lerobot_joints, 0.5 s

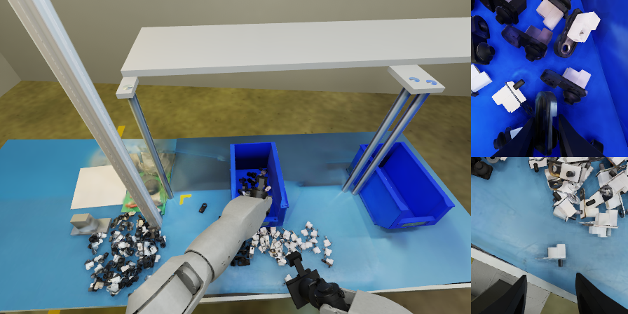R joints -3 -48 57 110 -60 -34 -35, 355 -128 78, 42 20 -88, 44 -90 0, 42. L joints 31 4 -49 -49 50 38 -26, 671 -37 35, 46 -10 -88, -22 -98 0, 21. Torso joints -30. Base. Camera 158 61 909, 66 0 -75, 0 -100 0
{"right_j1.pos": -3.2, "right_j2.pos": -48.2, "right_j3.pos": 57.4, "right_j4.pos": 109.5, "right_j5.pos": -60.3, "right_j6.pos": -33.9, "right_j7.pos": -34.6, "right_grip.pos": 47, "left_j1.pos": 30.5, "left_j2.pos": 3.7, "left_j3.pos": -48.7, "left_j4.pos": -49.1, "left_j5.pos": 49.9, "left_j6.pos": 37.7, "left_j7.pos": -25.7, "left_grip.pos": 23, "t1.pos": -30.0, "forward.pos": 0.0, "left.pos": 0.0, "turn_left.pos": 0.0}

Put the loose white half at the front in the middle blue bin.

{"right_j1.pos": -4.8, "right_j2.pos": -45.3, "right_j3.pos": 58.6, "right_j4.pos": 103.2, "right_j5.pos": -58.3, "right_j6.pos": -32.1, "right_j7.pos": -31.8, "right_grip.pos": 70, "left_j1.pos": 30.3, "left_j2.pos": 4.0, "left_j3.pos": -48.4, "left_j4.pos": -50.4, "left_j5.pos": 49.9, "left_j6.pos": 37.9, "left_j7.pos": -26.4, "left_grip.pos": 40, "t1.pos": -30.0, "forward.pos": 0.0, "left.pos": 0.0, "turn_left.pos": 0.0}
